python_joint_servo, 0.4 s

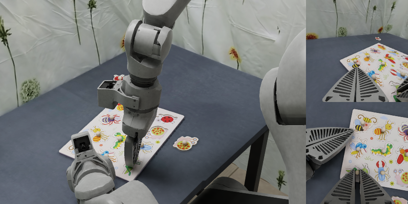R joints 30 3 -118 -87 173 -21 -57, 399 146 25, 11 5 -99, 38 -92 0, 11. L joints 98 25 -16 -123 -19 36 -36, 494 210 22, 73 -51 -46, -51 -85 12, 0. Camera -161 705 752, 54 -61 -57, -75 -66 0
right.servo_j([0.528, 0.050, -2.063, -1.524, 3.015, -0.360, -0.988])
right.gripper.move(0.011)
left.servo_j([1.706, 0.432, -0.277, -2.153, -0.335, 0.622, -0.620])
left.gripper.move(0.000)

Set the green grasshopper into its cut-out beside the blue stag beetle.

right.servo_j([0.532, 0.051, -2.067, -1.533, 3.011, -0.349, -0.985])
right.gripper.move(0.032)
